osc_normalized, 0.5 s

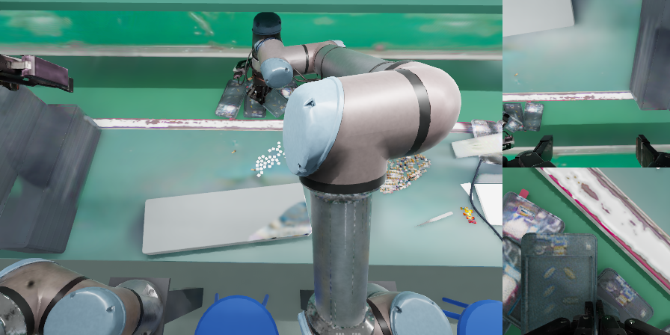R 691 -27 17, 2 2 -100, -68 74 0, 5. L 376 361 431, 47 0 -88, 3 100 2, 88. Camera 69 1 764, 42 1 -91, 1 -100 0

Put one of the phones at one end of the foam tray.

[-0.176, -0.008, 0.237, -0.001, 0.004, -0.087, 1.00, 0.000, 0.000, 0.000, 0.000, 0.000, 0.000, -1.00]
